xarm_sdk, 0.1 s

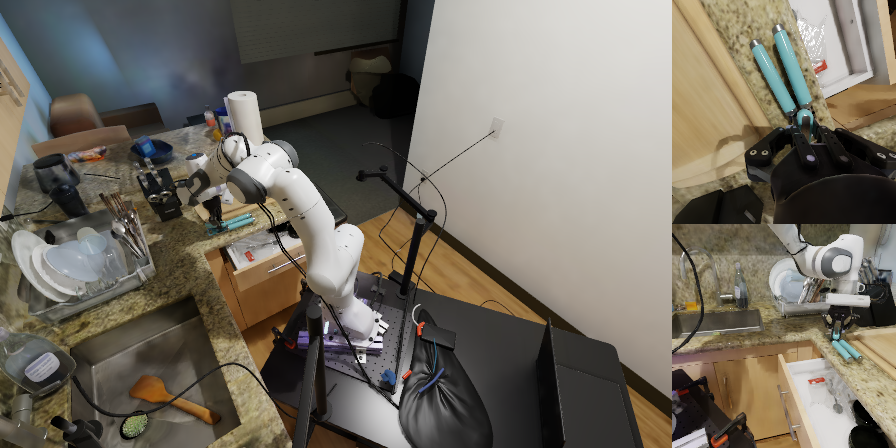R 631 -184 200, -2 -1 -100, -47 88 0, 26. Camera -231 586 1134, 28 -69 -67, -93 -37 0
arm.set_servo_cartesian([630.8, -183.7, 199.6, 180.0, -1.2, -151.9])
arm.set_gripper_position(256)

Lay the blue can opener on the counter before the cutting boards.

arm.set_servo_cartesian([637.5, -185.1, 195.0, 179.8, 0.0, -151.4])
arm.set_gripper_position(6)
